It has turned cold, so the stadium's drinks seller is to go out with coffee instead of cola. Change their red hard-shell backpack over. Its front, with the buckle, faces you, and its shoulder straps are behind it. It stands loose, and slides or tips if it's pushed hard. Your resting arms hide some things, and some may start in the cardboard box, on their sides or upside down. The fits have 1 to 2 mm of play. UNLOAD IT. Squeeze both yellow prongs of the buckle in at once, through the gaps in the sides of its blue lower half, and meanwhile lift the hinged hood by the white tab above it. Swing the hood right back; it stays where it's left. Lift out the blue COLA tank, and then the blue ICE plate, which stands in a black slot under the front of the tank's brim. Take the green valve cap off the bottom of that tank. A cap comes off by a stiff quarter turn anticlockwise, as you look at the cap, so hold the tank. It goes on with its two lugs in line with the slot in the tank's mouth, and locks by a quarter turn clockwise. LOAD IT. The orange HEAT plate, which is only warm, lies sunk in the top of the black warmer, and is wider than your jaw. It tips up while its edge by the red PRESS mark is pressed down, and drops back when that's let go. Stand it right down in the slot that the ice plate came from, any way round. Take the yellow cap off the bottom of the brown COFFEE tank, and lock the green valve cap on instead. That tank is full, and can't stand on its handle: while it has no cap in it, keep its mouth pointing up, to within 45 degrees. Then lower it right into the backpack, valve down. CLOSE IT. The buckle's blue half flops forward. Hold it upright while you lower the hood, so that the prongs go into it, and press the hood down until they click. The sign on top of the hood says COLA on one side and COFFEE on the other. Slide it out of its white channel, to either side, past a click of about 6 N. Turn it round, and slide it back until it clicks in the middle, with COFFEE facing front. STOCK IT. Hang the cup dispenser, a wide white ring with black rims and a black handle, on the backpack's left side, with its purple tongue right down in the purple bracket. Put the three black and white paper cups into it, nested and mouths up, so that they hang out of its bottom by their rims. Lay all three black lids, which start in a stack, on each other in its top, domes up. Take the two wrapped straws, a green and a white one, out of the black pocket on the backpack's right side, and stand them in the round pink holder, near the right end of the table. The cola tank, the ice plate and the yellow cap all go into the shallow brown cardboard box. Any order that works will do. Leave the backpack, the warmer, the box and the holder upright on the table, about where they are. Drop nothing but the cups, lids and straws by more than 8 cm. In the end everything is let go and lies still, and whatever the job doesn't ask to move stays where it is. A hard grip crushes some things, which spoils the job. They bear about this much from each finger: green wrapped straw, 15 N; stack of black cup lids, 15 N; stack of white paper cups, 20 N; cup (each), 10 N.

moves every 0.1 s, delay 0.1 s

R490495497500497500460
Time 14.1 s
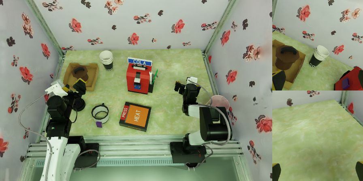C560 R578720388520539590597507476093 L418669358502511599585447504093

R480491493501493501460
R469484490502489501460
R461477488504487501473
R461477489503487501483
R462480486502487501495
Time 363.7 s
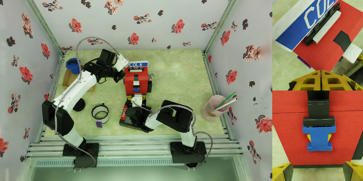C560 R496723367496519598600505503062 L479685383551574543566499425000

L499486503504501498500
L498493501
L498494500
L500494499
L501494499
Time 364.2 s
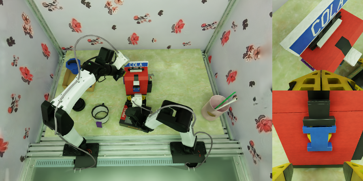C560 R496723367496519598600504503062 L479683384551573545566500425000

L501494498
L501494499
L500495499
L500495499
L500495499
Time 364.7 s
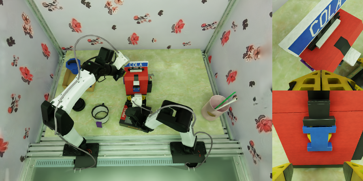C560 R496723367496519598600504503062 L479682383552573545565500424000

L500497500
hold
hold
hold
R501503510
R501504517
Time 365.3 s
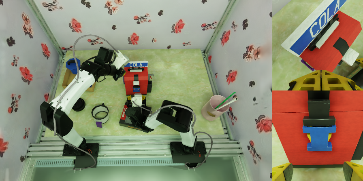C560 R497724368497520598600502503062 L479681383552572545565501424000

R501504522500501500500
R497497518502500503500
R492491516503499505500
R492490515503499505500
R493490516503500506500
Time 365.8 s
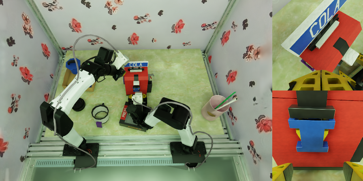C560 R498728373499522597600498502062 L479681383552572545565501424000

R494490515504500506500
R493491514504499506500
R493491514504499506500
R493490515504499506500
R494490512503500505500
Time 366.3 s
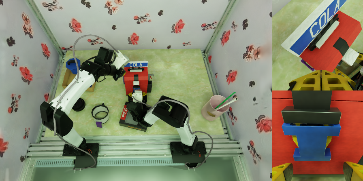C560 R498729377499522598600498502062 L479681383552572545565501424000

R494490509503500505500
R494489506503499506500
R495490505503499505500
R495490505503499505500
R496490505503500505500
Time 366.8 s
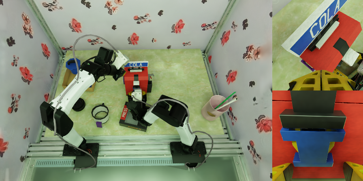C560 R498728378498522598600499502062 L479681383553572545565501424000

R496491505503500505500
R496492503502500504500
R497495502501500503500
R499498501
R499498501
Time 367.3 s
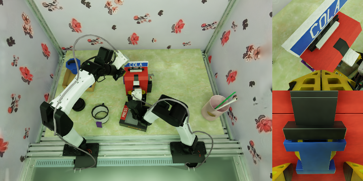C560 R497726379498520598600502502062 L479681383553572546565501424000

R499498501
R499498501
R499498501
R499498501
R499498501
R499498501
R499498501
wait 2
R500499500501500501475
R500499500501500501475
R501500500500500500487
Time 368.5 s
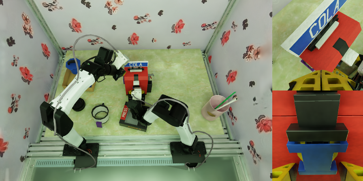C560 R496726379497519598600503502042 L479681383553572546565501424000

hold
hold
hold
R501501499500500500506
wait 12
R502501501500502500500
R502501502500503500500
R502500504500506500500
R503501506500509500500
R504500508500511500500
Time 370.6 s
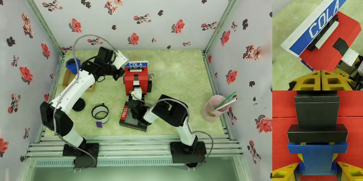C560 R496726379498519598600503502042 L479681383553572546565501424000

R505500509500513500500
R506500509500514500500
R508500510500515500500
R509500510500515500500
R511500509500516499500
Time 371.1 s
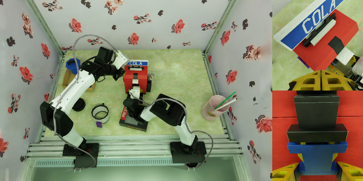C560 R495726382507519598600503493042 L479681383553572546565501424000

R512500509500516499500
R514500510500517499500
R514500507500514499500
R515500505500512499500
R516500504501511499500
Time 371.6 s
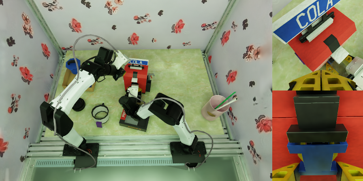C560 R494726384513520597599503486042 L479681383553572546565501424000

R516500503501510499500
R516500503501510499500
R516500503501510499500
R515500503501510499500
R515500502501509498500
